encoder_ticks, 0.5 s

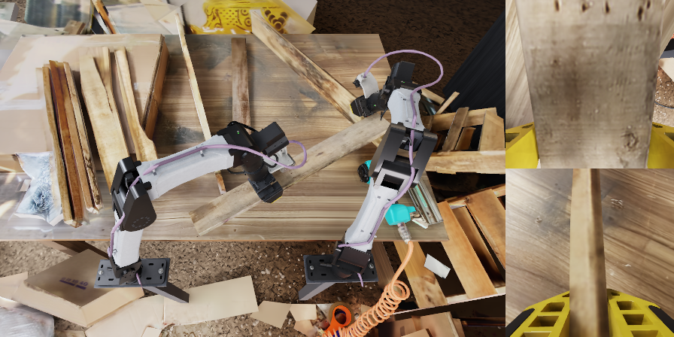R joints -21 120 104 -43 -27 -42, 510 -419 158, 58 28 -76, 47 -88 4, 20. L joints -60 116 108 -66 6 0, 208 -92 164, 3 -29 -96, -88 -46 11, 76. Camera -162 -50 903, 50 0 -87, -2 -100 -1
1812,3416,3234,1553,1736,1569,20,1362,3371,3282,1292,2121,2053,76

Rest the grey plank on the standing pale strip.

1776,3523,3363,1515,1747,1636,0,1450,3449,3401,1299,2173,2216,34
